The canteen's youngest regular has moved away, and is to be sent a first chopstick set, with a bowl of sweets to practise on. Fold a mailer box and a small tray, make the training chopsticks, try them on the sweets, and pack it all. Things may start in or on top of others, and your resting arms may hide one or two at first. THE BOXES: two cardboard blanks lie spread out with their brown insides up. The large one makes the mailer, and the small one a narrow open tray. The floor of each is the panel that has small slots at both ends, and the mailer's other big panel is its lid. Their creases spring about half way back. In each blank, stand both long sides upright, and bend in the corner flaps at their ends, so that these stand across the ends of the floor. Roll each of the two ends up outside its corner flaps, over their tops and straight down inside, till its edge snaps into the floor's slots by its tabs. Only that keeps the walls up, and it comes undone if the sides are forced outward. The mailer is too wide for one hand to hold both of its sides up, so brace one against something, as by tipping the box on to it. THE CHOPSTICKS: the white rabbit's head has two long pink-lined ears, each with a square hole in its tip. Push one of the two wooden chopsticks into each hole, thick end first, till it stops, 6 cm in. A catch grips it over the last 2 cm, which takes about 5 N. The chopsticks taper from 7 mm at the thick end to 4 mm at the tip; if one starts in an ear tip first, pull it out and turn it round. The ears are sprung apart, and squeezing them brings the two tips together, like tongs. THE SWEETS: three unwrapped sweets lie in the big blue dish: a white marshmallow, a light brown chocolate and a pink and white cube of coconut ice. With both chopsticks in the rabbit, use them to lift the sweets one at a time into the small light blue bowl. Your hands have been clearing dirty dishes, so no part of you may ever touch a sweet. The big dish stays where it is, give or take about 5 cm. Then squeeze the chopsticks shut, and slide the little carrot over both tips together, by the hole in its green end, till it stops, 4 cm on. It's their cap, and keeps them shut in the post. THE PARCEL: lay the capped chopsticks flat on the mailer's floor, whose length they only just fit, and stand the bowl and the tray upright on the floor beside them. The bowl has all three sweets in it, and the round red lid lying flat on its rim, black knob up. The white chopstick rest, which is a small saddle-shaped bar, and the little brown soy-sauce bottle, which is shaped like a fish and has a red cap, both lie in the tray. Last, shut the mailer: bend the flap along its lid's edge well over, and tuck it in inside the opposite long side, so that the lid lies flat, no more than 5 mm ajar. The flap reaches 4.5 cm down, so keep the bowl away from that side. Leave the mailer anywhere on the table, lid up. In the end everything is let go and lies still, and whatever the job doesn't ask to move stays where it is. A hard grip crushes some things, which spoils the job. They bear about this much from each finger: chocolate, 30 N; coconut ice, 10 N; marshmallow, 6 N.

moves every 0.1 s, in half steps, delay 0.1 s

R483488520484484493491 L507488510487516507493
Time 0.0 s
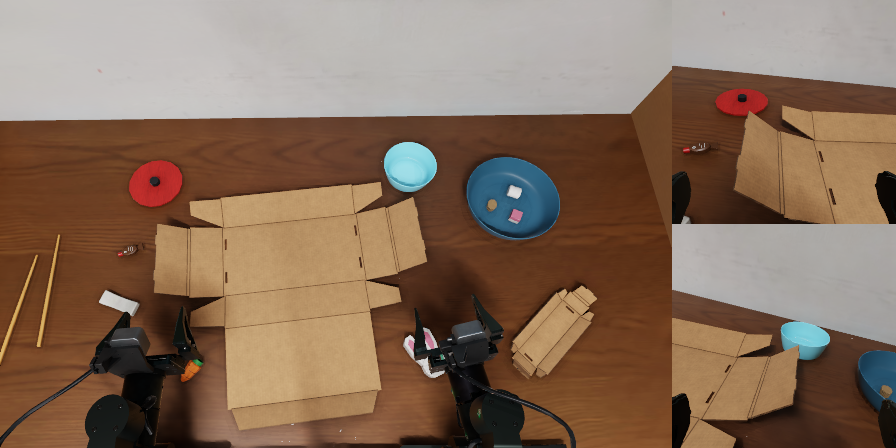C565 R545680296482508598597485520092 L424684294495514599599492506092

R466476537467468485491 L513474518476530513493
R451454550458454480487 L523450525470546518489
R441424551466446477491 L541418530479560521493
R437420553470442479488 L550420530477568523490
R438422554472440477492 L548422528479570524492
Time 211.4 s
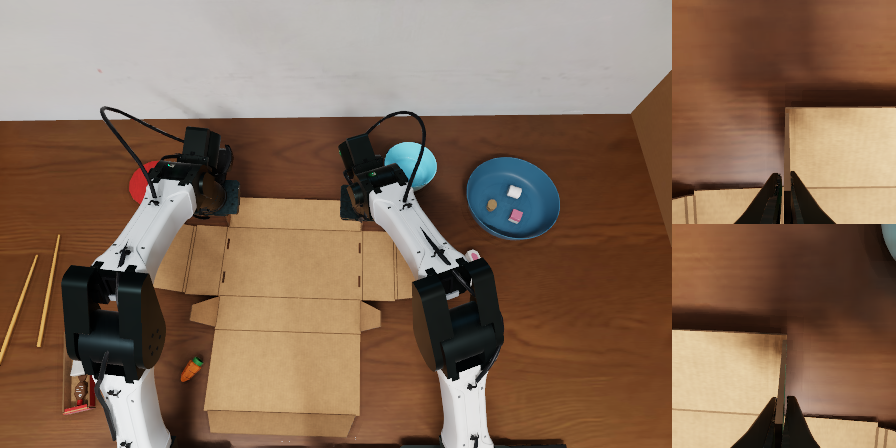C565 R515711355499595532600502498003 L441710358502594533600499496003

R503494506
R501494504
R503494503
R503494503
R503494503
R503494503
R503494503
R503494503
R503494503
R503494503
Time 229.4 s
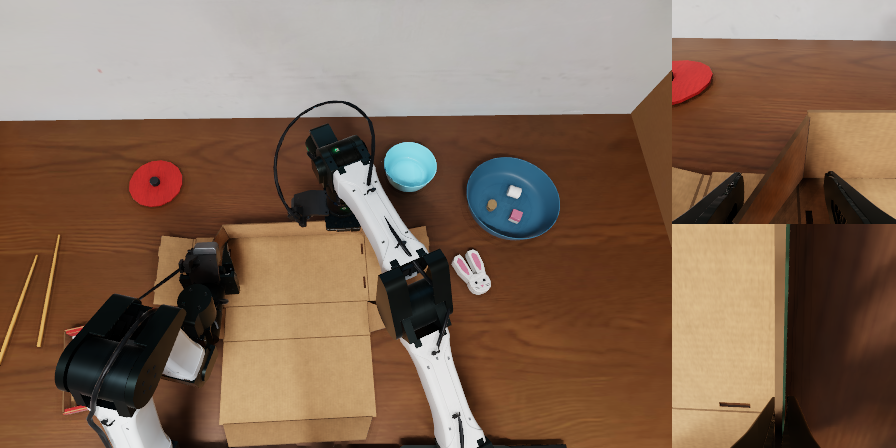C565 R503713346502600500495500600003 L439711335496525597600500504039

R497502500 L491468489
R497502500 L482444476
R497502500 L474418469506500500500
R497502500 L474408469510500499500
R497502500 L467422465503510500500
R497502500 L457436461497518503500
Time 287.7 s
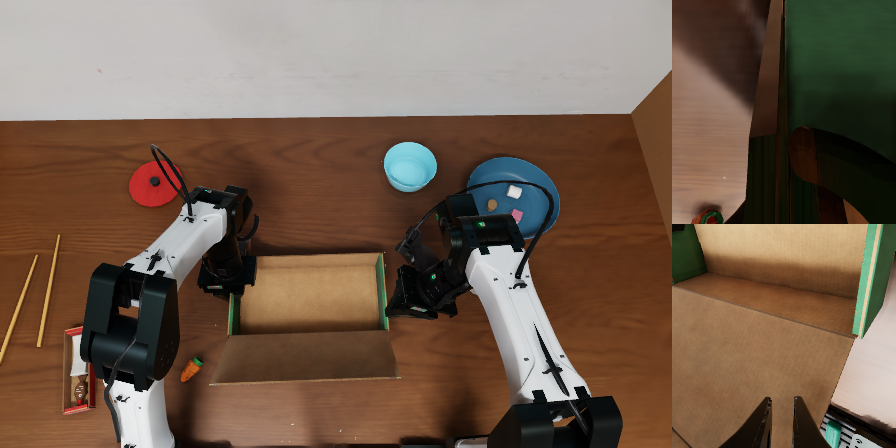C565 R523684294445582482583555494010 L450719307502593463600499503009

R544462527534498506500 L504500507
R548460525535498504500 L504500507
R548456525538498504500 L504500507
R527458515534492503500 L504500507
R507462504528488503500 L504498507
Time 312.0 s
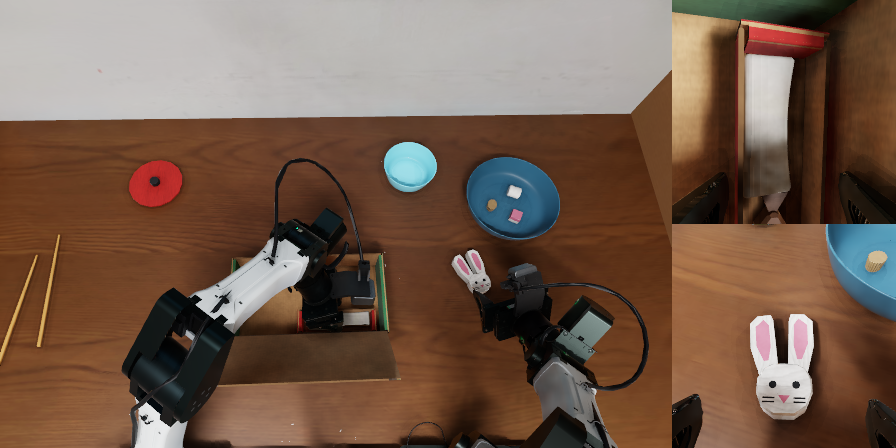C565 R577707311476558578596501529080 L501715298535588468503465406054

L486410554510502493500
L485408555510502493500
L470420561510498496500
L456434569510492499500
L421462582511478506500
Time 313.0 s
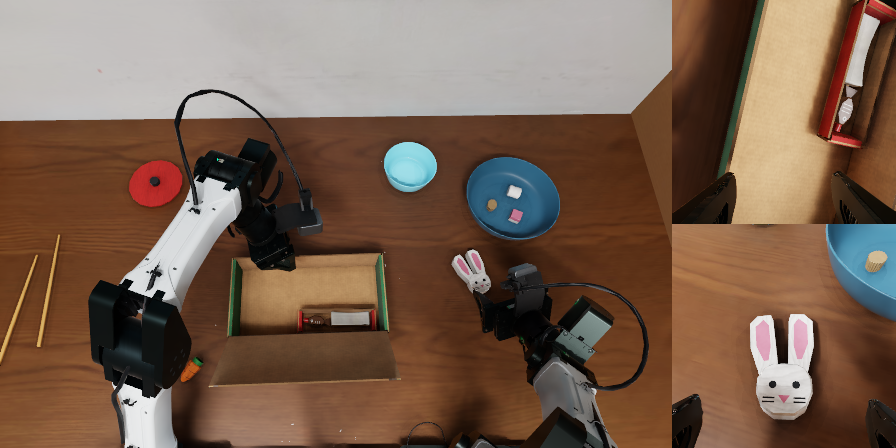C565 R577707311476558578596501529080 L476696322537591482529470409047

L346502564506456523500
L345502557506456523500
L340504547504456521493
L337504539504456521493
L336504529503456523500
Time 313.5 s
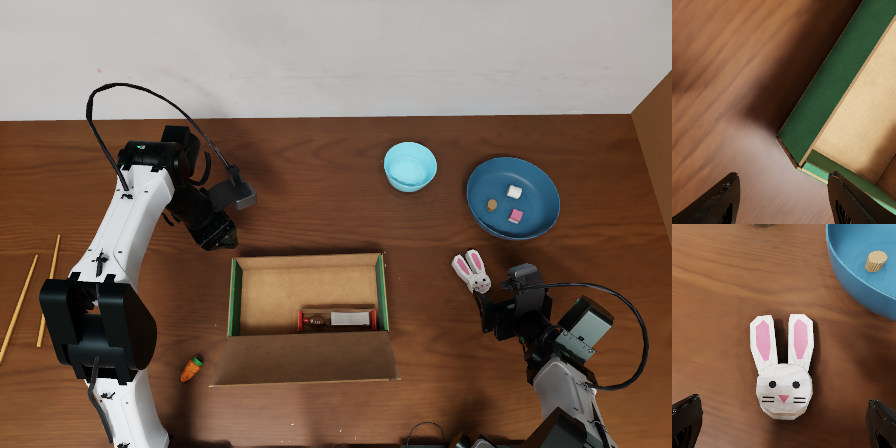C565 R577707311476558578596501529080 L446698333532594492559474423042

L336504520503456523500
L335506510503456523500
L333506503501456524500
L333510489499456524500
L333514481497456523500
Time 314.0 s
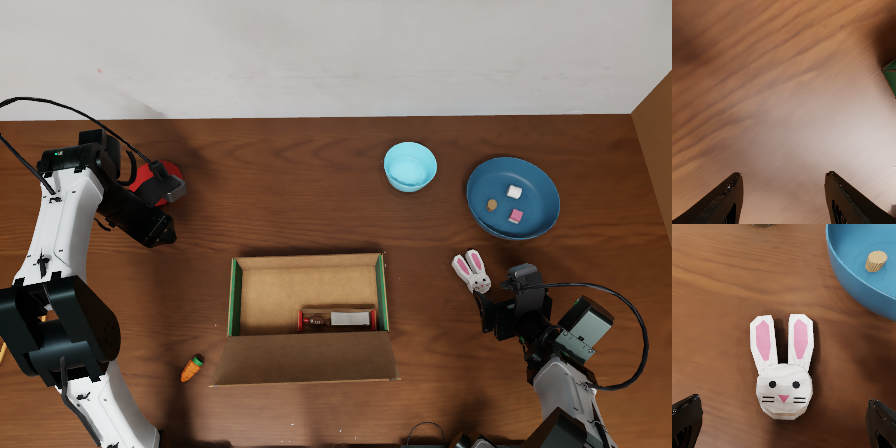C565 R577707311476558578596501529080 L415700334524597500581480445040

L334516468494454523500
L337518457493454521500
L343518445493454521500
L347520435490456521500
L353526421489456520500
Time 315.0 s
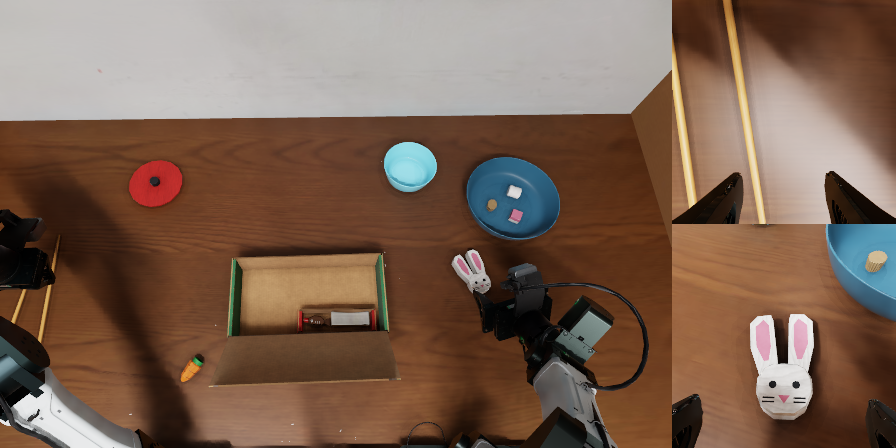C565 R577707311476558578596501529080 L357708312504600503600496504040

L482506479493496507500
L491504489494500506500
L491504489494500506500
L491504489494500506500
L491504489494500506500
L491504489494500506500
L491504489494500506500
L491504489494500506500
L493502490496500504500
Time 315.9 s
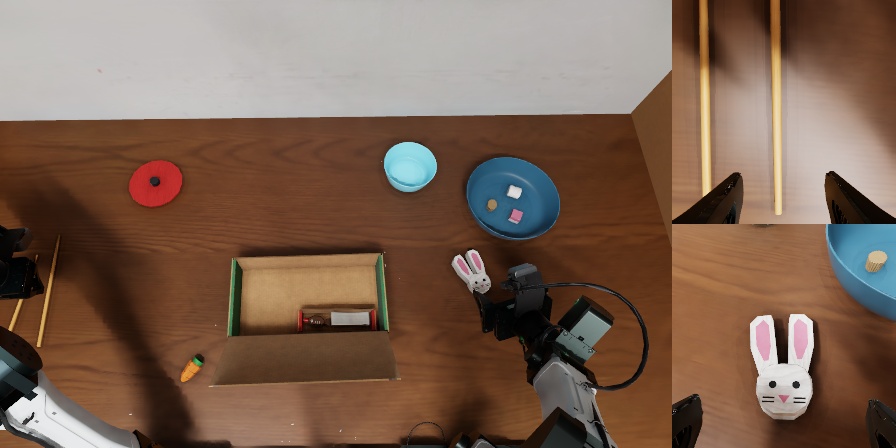C565 R577707311476558578596501529080 L354709309503600501600497509040

L493498493
L496498496
L497498497
hold
L499496499
L497496500
L497496500
L497496500
L497496500
L497496500
L497496500
L497496500
L497496500
L499496501
L497520500
L497540500
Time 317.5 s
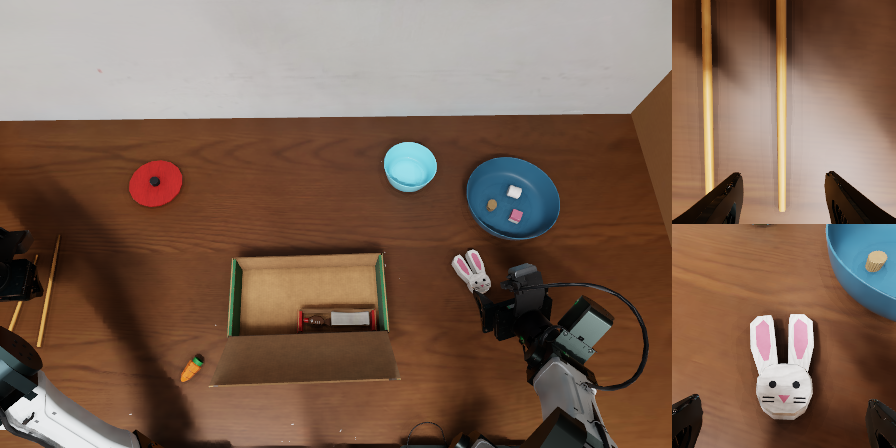C565 R577707311476558578596501529080 L353710309501600500600499509040

L503544494
L507546490496500496500
L504544493
L504542493
L506538491
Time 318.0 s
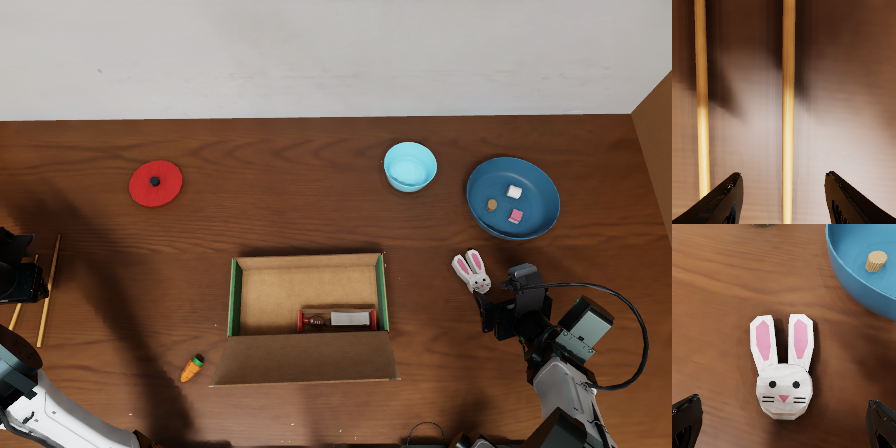C565 R577707311476558578596501529080 L352716309500600502600500508040

L504534493
L504530493
L504530493
L506530491
L504532493
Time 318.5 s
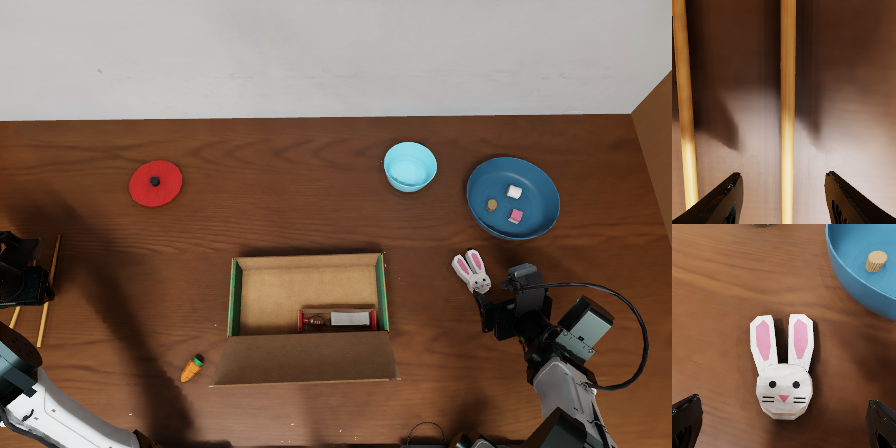C565 R577707311476558578596501529080 L352720309500600501600500508040

L506528491
L506522491
L504516493
L503512494
L503512494
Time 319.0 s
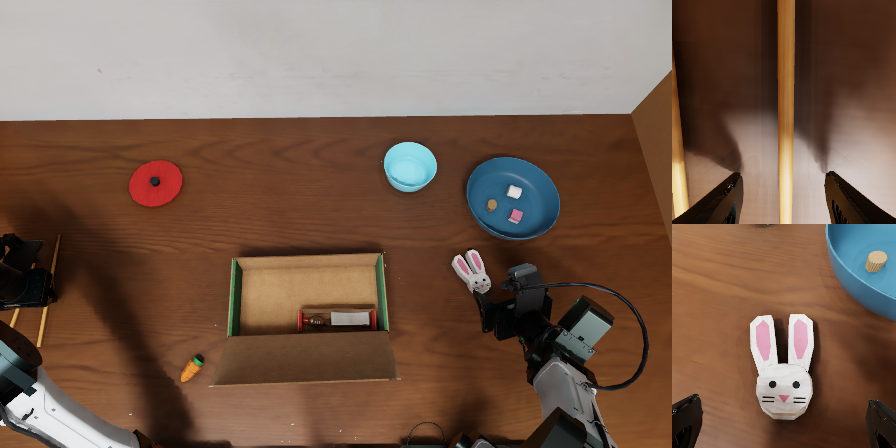C565 R577707311476558578596501529080 L352723309500600501600500508040

L503512494
L503512494
L503512494
L503512494
L501508496
L500504497
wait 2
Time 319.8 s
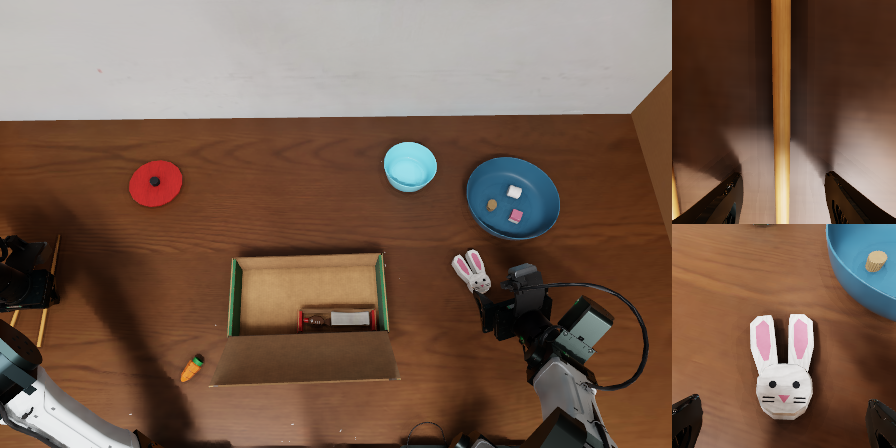C565 R577707311476558578596501529080 L353724308501600500600499508040

L499500499500498500460
L499500499500498500460
L499500499500498500486
L499500499500500500494
L500500497500500500494
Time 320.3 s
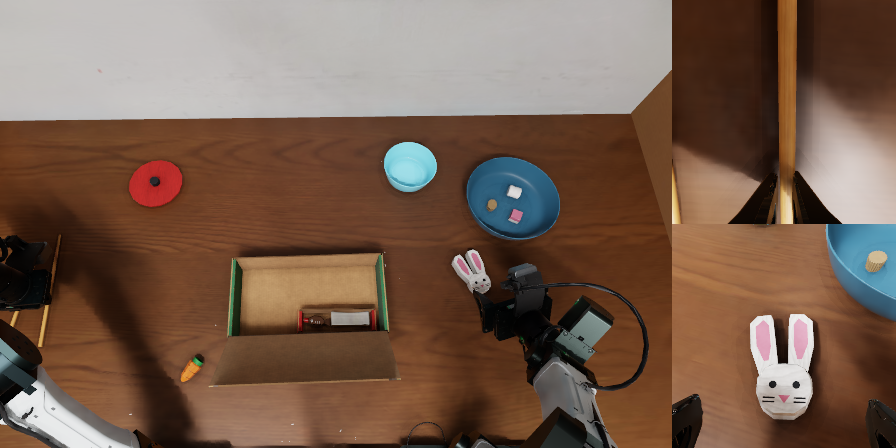C565 R577707311476558578596501529080 L353724308501600500600499508007

L499500499500500500494
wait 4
L499488499
L500474497
L499454499
L497434500
L496422510506488506494
L496414518509478508494
L511424523509454511494
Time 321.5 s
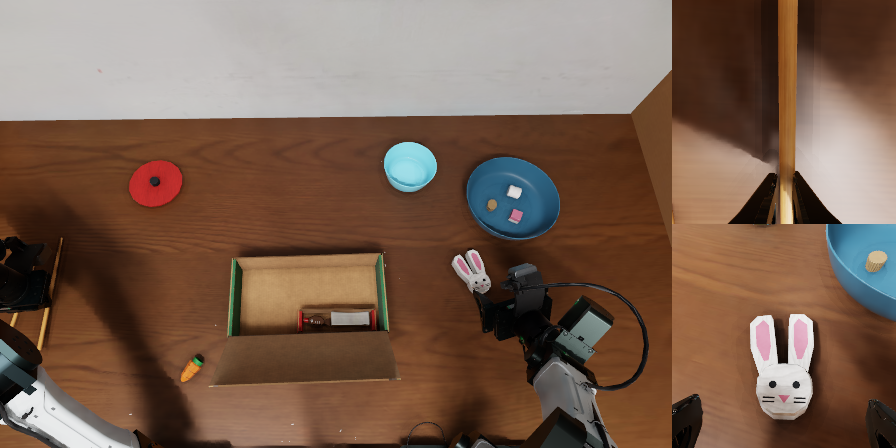C565 R577707311476558578596501529080 L355721306506600495599495511007

L526432528510434513494
L540444528510420513494
L551458522509414508494
L551468520507408507494
L552468518506406506494
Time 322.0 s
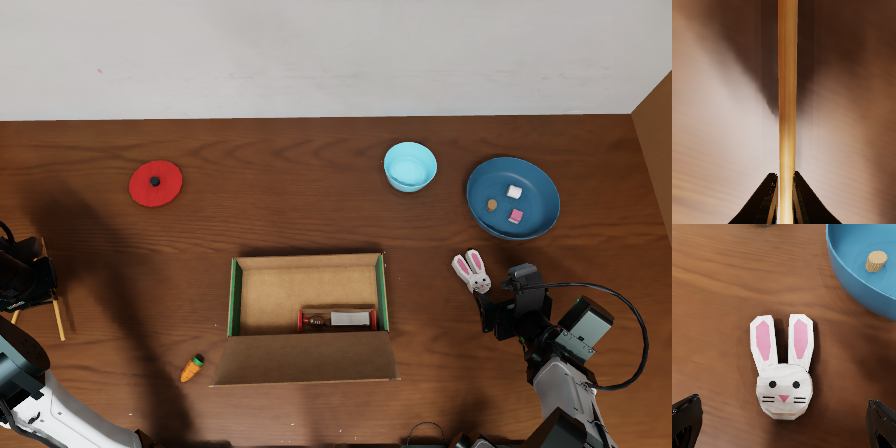C565 R577707311476558578596501529080 L362717308504600496587499549007

L551466520507404507494
L551466522509404506494
L551466520509402506494
L551468520509402506494
L554468520509402506494
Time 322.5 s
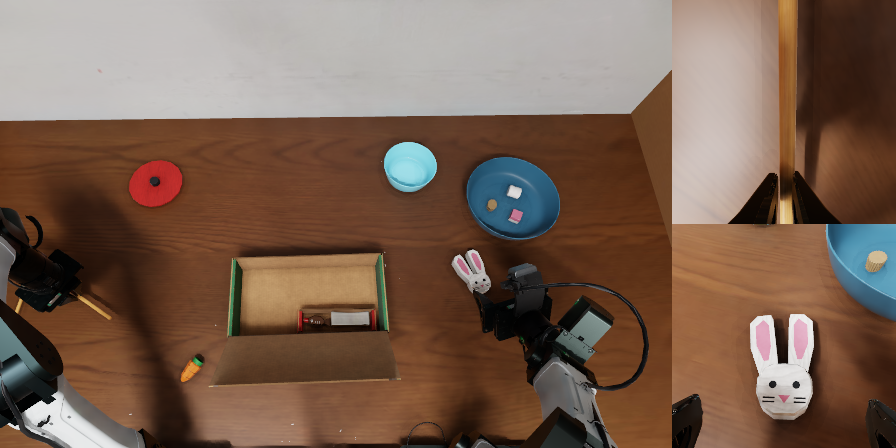C565 R577707311476558578596501529080 L372717310504600495548503588007

L554468520509404506494
L554468520509402506494
L552470521510402504494
L554472520510402504494
L554472520508402503494
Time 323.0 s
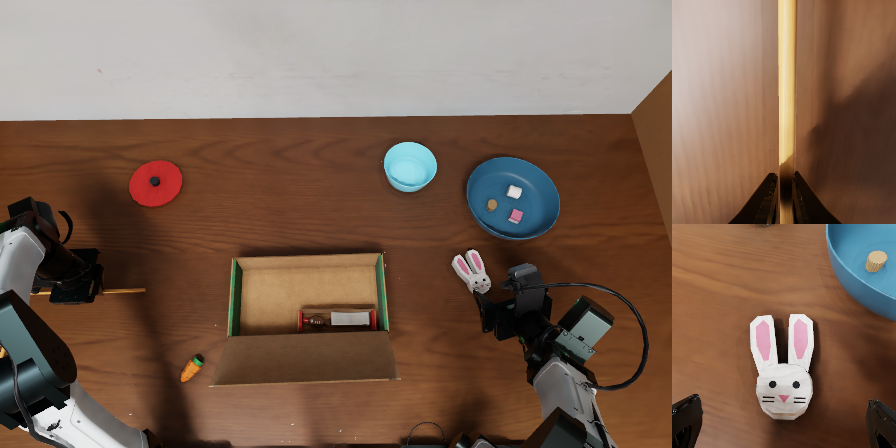C565 R577707311476558578596501529080 L383718312503600496493505600007

L555474518508402503494
L554474520508402503494
L541492515508426503494
L527506513508448503494
L516516507507470501494
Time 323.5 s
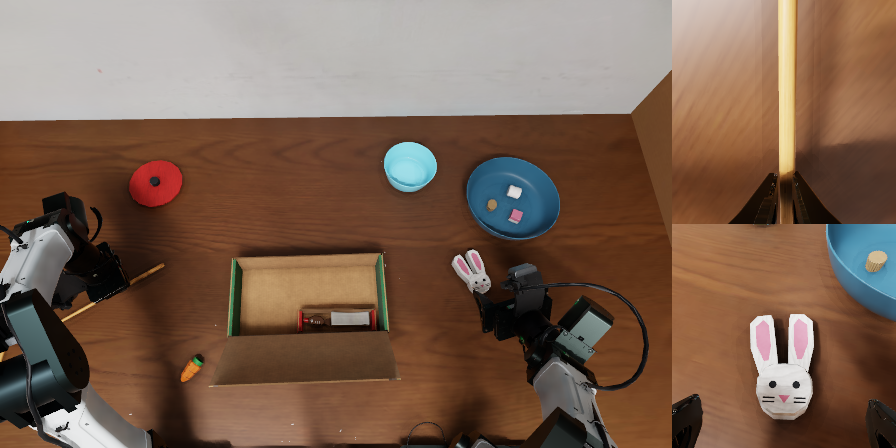C565 R577707311476558578596501529080 L392720314502600497444504583007

L510518504506482500494
L510516504506490500494
L510516501
L511508500
L510502501
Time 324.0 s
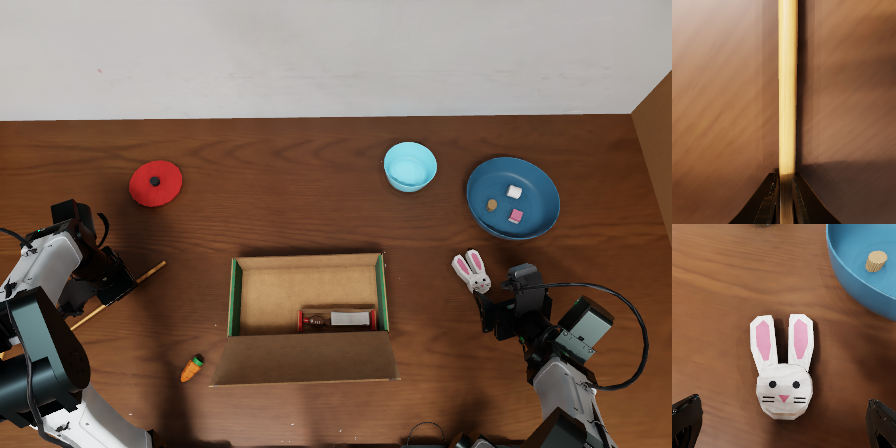C565 R577707311476558578596501529080 L392724314500600500435500576007

L510500501
L510500501
L510500501
L510500501
L510500501
L510500501
L508500500
L506500500
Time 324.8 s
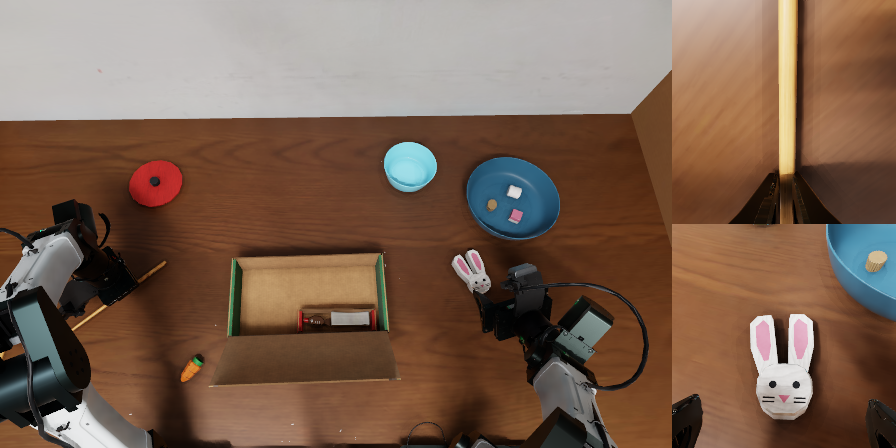C565 R577707311476558578596501529080 L393724315500600500435500576007

L506500500
L506500500499502499514
L504500499499502499509
L503500500499502499506
hold
hold
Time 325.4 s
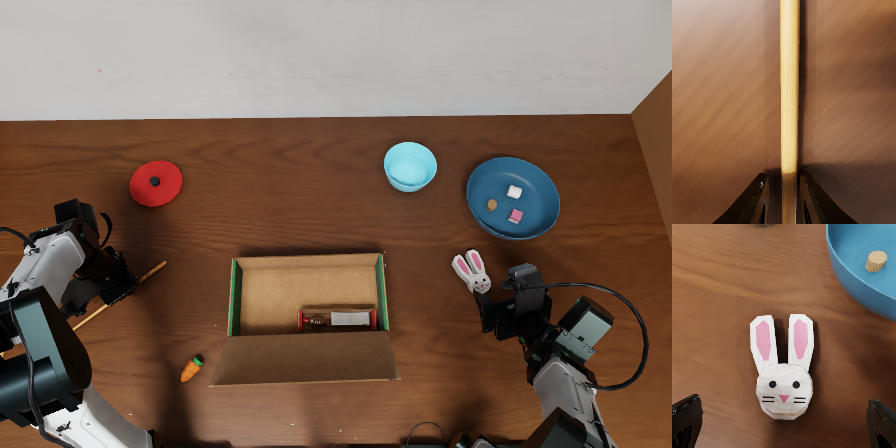C565 R577707311476558578596501529080 L393724315500600500435500576016

hold
hold
L499500501500500500514
L499500501500500500514
L497500503501500501507
L497502503
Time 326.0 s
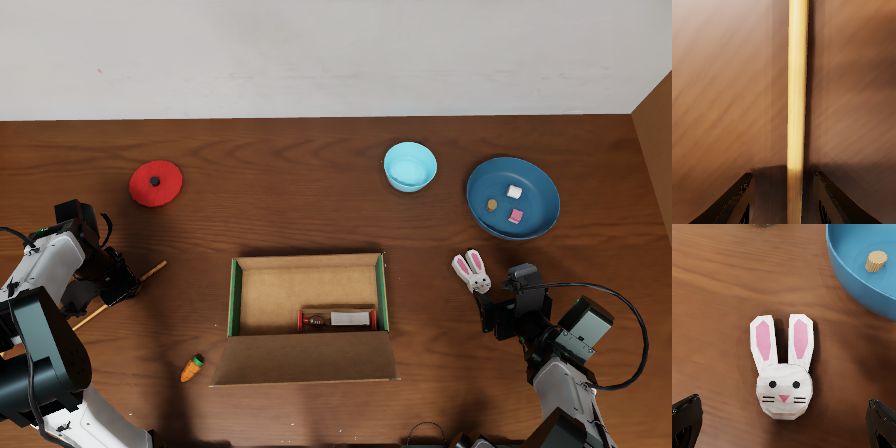C565 R577707311476558578596501529080 L394724314501600499435501576029

L497500503
L497500503
L497478503
L497456503
L494446506511524508500
L487440518526548520500
L486436520535570527500
L489442509534580531500
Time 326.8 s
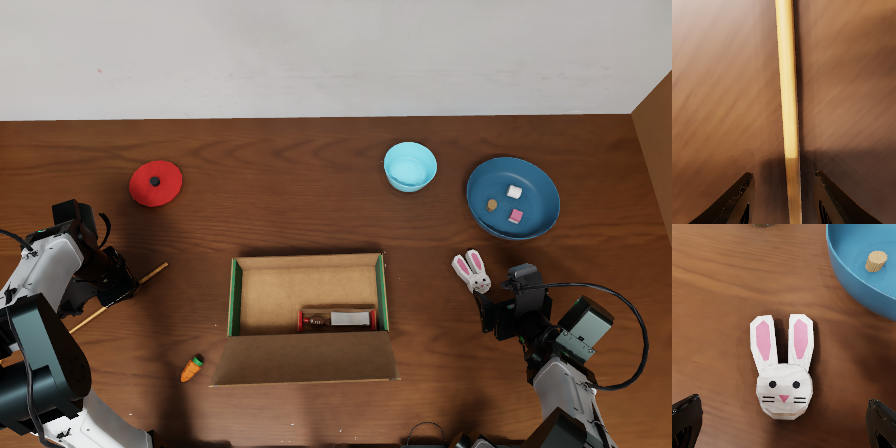C565 R577707311476558578596501529080 L394721314499600504444497583029

L487454499530586532500
L487460496527588535500
L487462499527590535500
L487462499528590534500
L487464499530590532500
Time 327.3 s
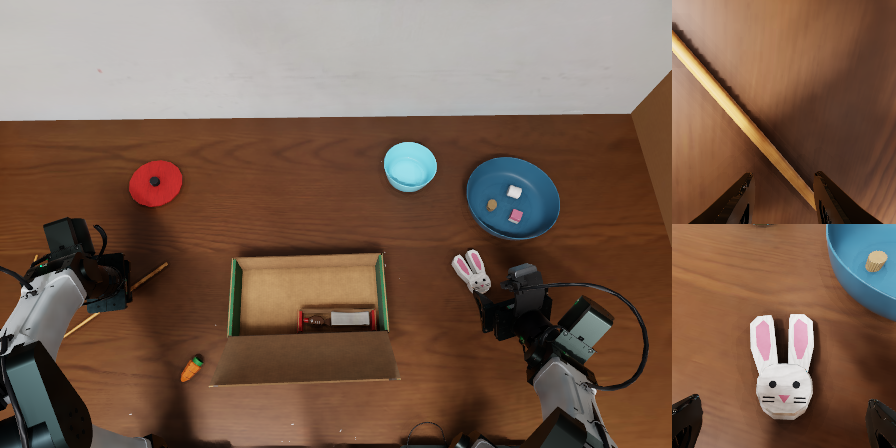C565 R577707311476558578596501529080 L394716315491595528494471596029

L492466500531590534500
L496466501531592534500
L499466501531592534500
L500466503534592534500
L501466504537594534500
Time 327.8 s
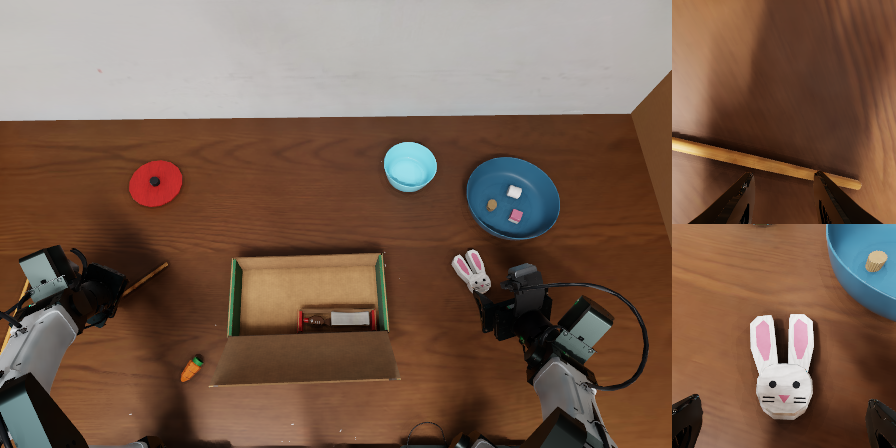C565 R577707311476558578596501529080 L392715315496587549547458578029

L504468504537594534500
L507466507538596535500
L509468508541596535500
L507476507541596535500
L506480508543596534500
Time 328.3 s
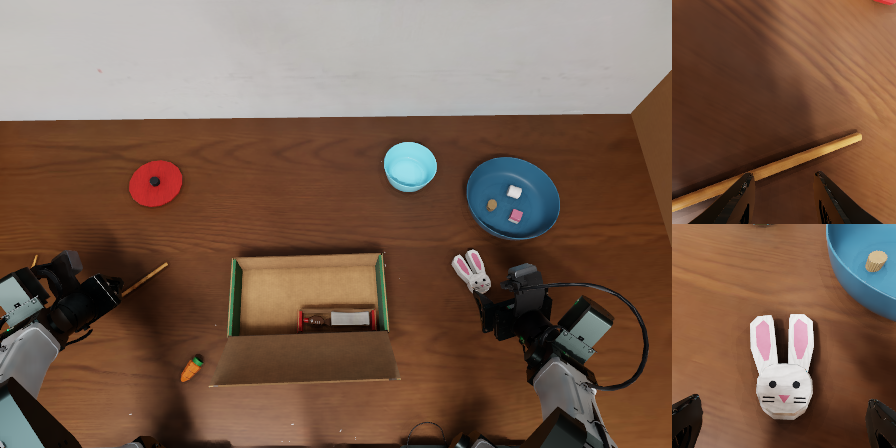C565 R577707311476558578596501529080 L392713314514577563584457533029

L503474511544596535500
L496464521551596537500
L492462523554594539500
L487468521557594539500
L486472520560592539500
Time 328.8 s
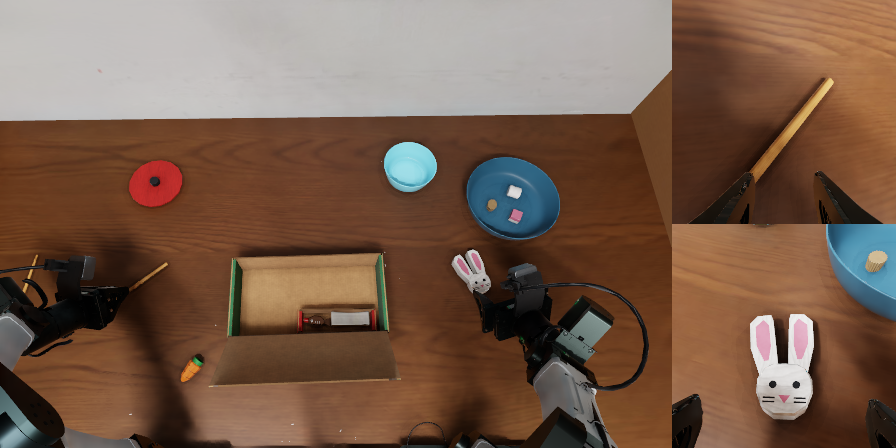C565 R577707311476558578596501529080 L394715312542569559591465477029

L483476520561592541500
L482480518564592541500
L479480521554566534500
L476480521545540528500
L480476517533518518500
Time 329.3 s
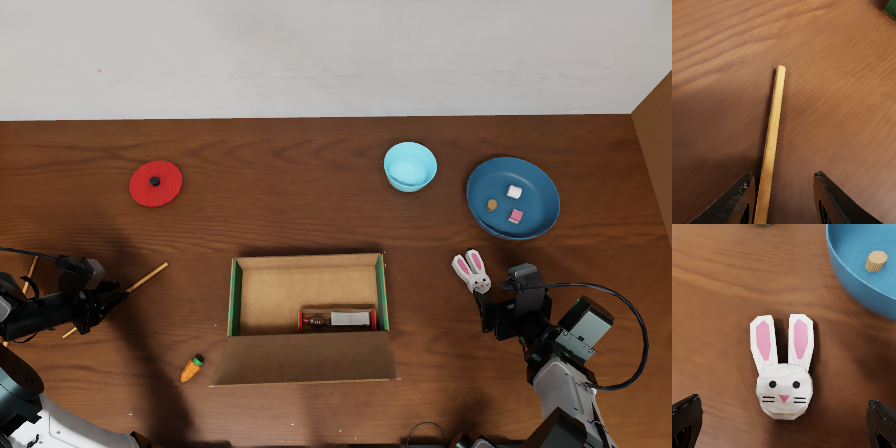C565 R577707311476558578596501529080 L394715312561564548569487429029

L483476514521508510500
L483476514517504506500
L483476514513500504500
L483476514513500504500
L484476513511500503500
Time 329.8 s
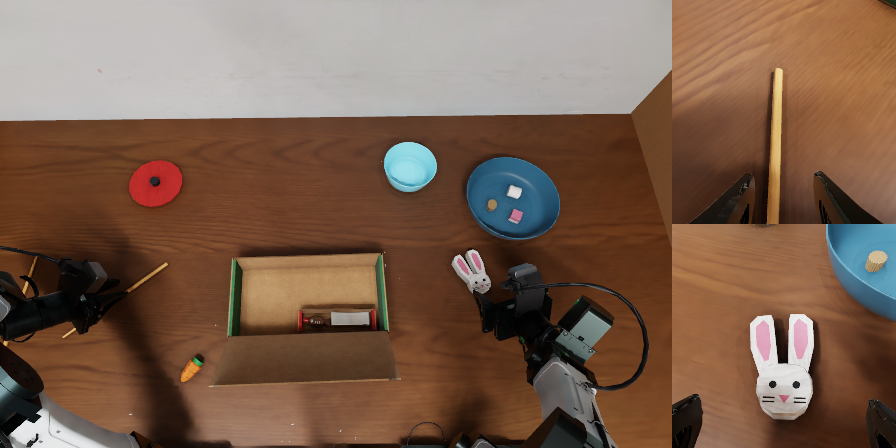C565 R577707311476558578596501529080 L394715313561563548565495424029

L484476513511500503500
L483476514511498503500
L483478514511498503500
L483478514511498503500
L484478513511498503500
L483478514511498503500
L484478513511498503500
L484478513511498503500
L484478513511498503500
L484478513511498503500
L484478513510498501500
L484478513510498501500
L483478514511498503500
L483478514511498503500
L483478514511498503500
L484478513511498503500
L484478513511498503500
L486478511511500503500
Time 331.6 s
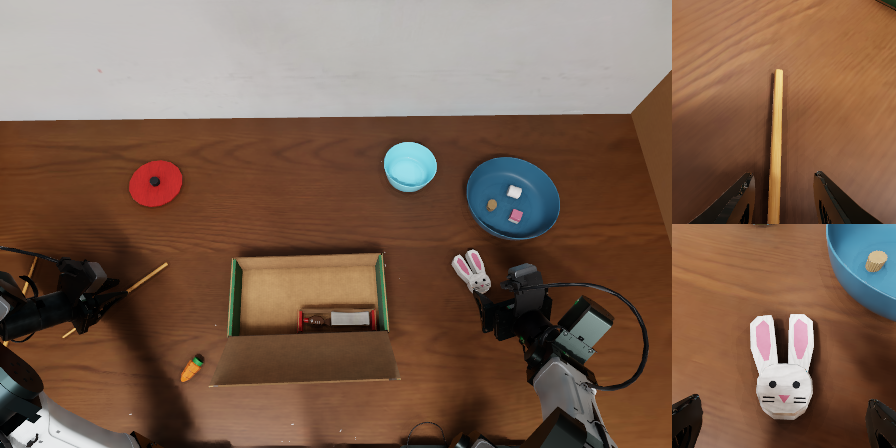C565 R577707311476558578596501529080 L394715313561563548565495424029

L486480511508500503500
L486480511510500504500
L487482510508498503500
L489484509508498503500
L489484509507498501500
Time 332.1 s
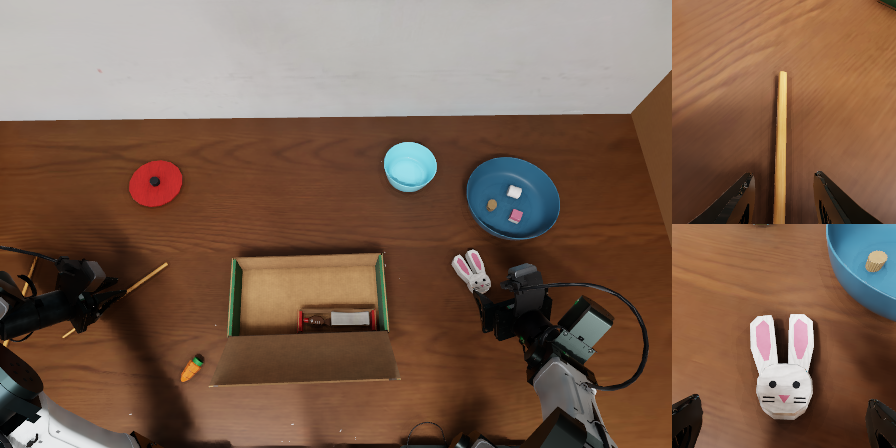C565 R577707311476558578596501529080 L393714313561563549565496424029

L483472511511498503500
L475462517518498504500
L476464518517498506500
L482468516516500504500
L487474513511500503500
L487474513510500504500
L490480507507500504500
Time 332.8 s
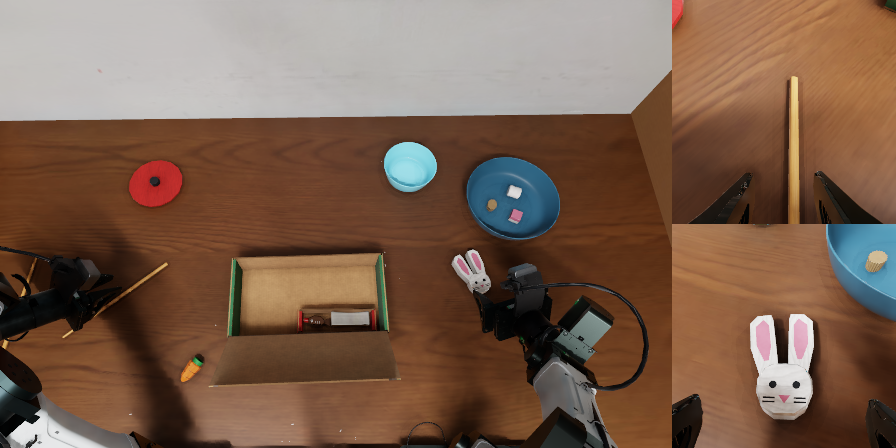C565 R577707311476558578596501529080 L392713315560561552566500425029

L496486504504500501500
L499492501
L501496499501500501500
L503498497499500501500
L504498496
L503498497
L503498497
L503498497
L503498497
L503498497
L501498496
L501496496
L501496499
L500494500
L500494500
L500494500
L500494500
L500494500
L500494500
L500492500
L500494500
L499494501
L500494500
L499494499
L499494499
L500494500
L499494501
L500494500
L500494500
L504510501
L510522501
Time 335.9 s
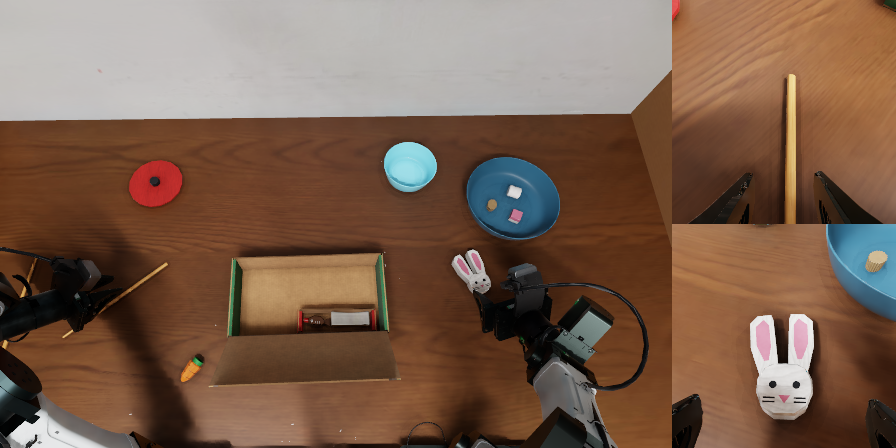C565 R577707311476558578596501529080 L392714314560561551566499425029

L514530500
L514524500
L513522501
L510522504
L511524503
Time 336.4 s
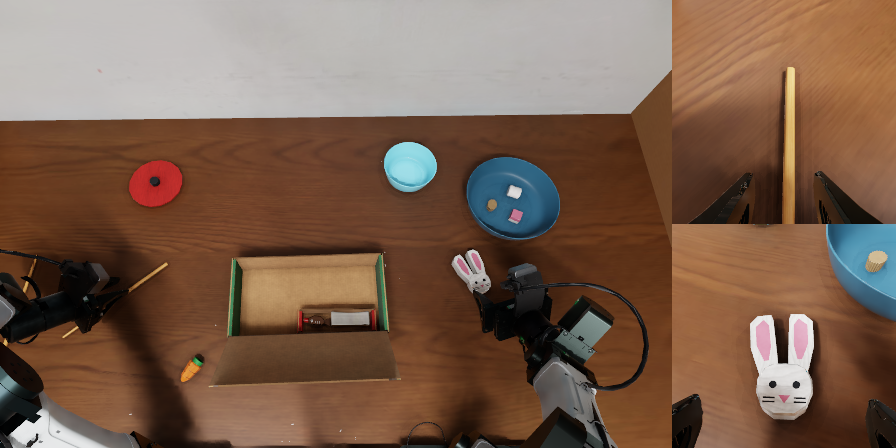C565 R577707311476558578596501529080 L393717315559562553566502425029

L511526503497502494500
L511526503
L510526504
L509520506
L510514501
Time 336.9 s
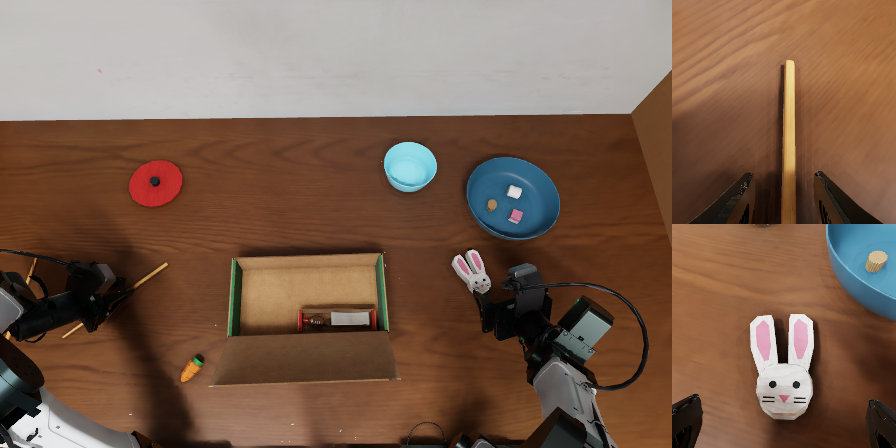C565 R577707311476558578596501529080 L394721315559562552565501424029

L508512500
L506510500
L506508500
L506508500
L506508500
L506508500
L506508500
L506506500
L504502501
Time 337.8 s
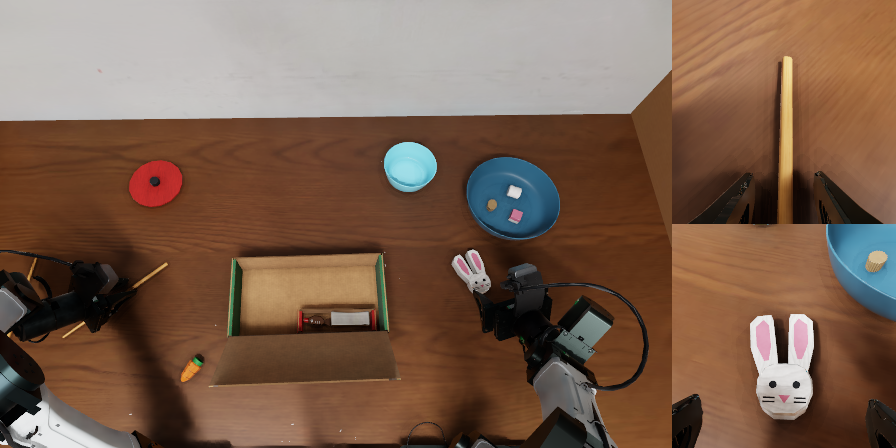C565 R577707311476558578596501529080 L395722315560562551565500424029

hold
hold
hold
L500498503500500500471
L501498501500500500471
L499498501501500499492
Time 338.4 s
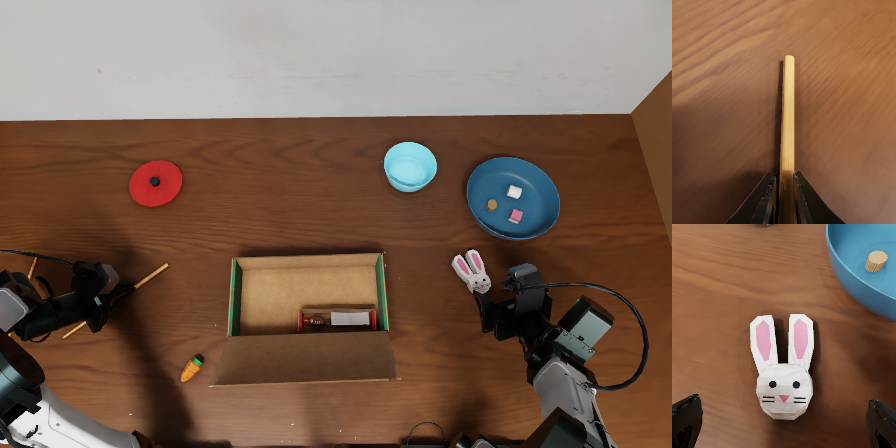C565 R577707311476558578596501529080 L396723315560562551565499424008

L499498501501498499494
L499498501501498501494
L500498500500500500494
L499500499
hold
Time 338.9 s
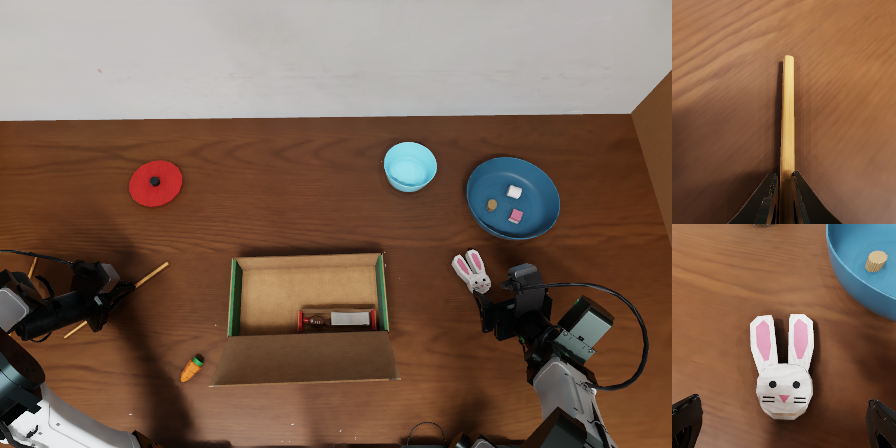C565 R577707311476558578596501529080 L396723316560561552566499425007

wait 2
R496526513
R492546525
R487556516494500506500
R484564504489504509500
R490554507493504507500
R489552509490504507500
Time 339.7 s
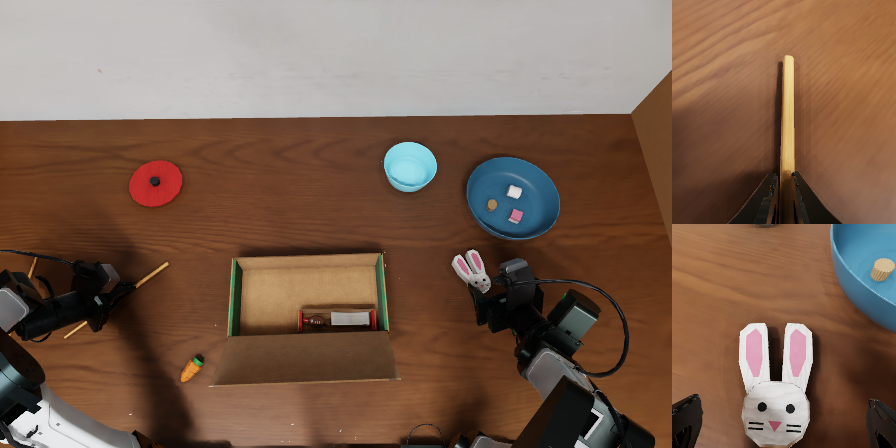C565 R576712316476555580595496532080 L396723316560561551566499425007

R492550503489506509491
R494542503492506506491
R497532497492506506495
R494532494492506506493
R494530497493504504493
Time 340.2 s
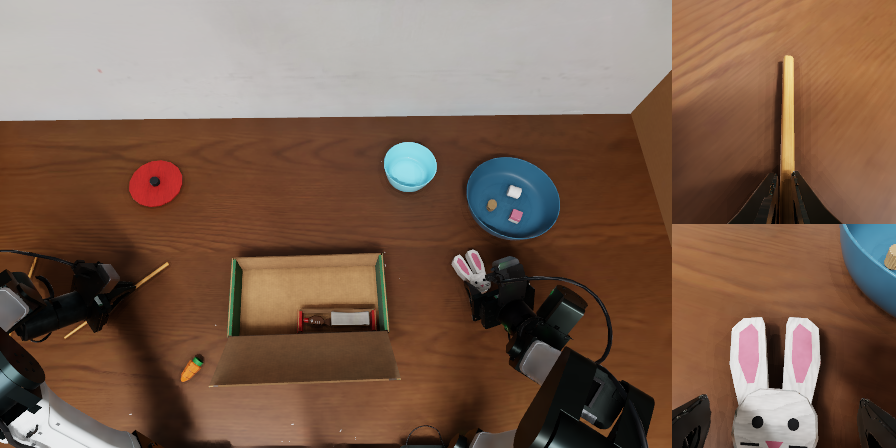C565 R575718319476556579595497532070 L396723316560561551565499424007

R493532496492504506500
R493534496492504506492
R496532499494504506492
R494532497493504504500
R494528494492504506500
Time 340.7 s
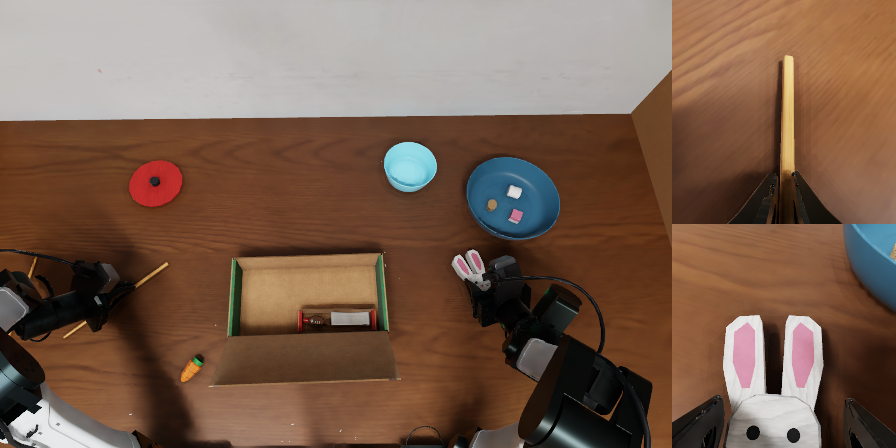C565 R575720320475556579595497532057 L396723316560561551565499424007

R496520493493504504500
R499518493493504504500
R499516493493504504500
R499516493494504506500
R499516493494504506500
R499516493494504506500
R499516493493504504500
R499516493493504504500
R499516493494504503500
R499516493496504504500
R499516493494504506500
R497518492493504504500
